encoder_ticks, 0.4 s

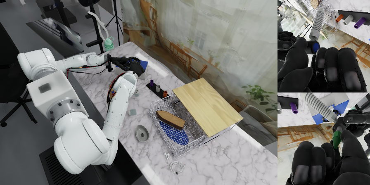R joints -85 -98 55 -110 -76 14 33, 432 152 301, 8 92 -39, -100 6 -6, 16, tips 6 -128 191, 19 -145 184, 11 -119 114, 15 -111 103, 21 -115 96. L joints 99 -42 -83 -99 -1 -26 -9, 436 186 260, -1 -98 -20, 100 -1 0, 27, tips -28 136 201, -20 163 200, -11 118 119, -7 114 105, 2 117 92. Camera 42 -428 964, 37 47 -80, 79 -61 0
1078,933,2679,795,1180,2205,2422,16,6,-128,191,19,-145,184,11,-119,114,15,-111,103,21,-115,96,3172,1574,1105,917,2041,1757,1950,27,-28,136,201,-20,163,200,-11,118,119,-7,114,105,2,117,92

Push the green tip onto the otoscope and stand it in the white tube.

1068,925,2666,819,1174,2209,2385,0,6,-128,191,19,-145,184,11,-119,114,15,-111,103,21,-115,96,3172,1574,1105,917,2041,1757,1950,0,-28,136,201,-21,164,200,-11,118,119,-7,114,105,2,117,92
